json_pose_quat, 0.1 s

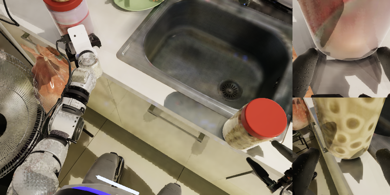R 278 -276 49, 57 76 -31, 79 -61 -2, 70. L 447 342 17, 68 66 -33, 70 -72 1, 78. Camera 73 -38 618, 39 15 -91, 36 -93 0
{"right": {"position": [0.278, -0.276, 0.049], "rotation": [0.267, -0.728, -0.353, -0.524], "gripper": 0.070}, "left": {"position": [0.447, 0.342, 0.017], "rotation": [0.214, -0.756, -0.310, -0.536], "gripper": 0.078}}

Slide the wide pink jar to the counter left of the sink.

{"right": {"gripper": 0.072}, "left": {"position": [0.446, 0.349, 0.022], "rotation": [0.222, -0.751, -0.312, -0.537]}}
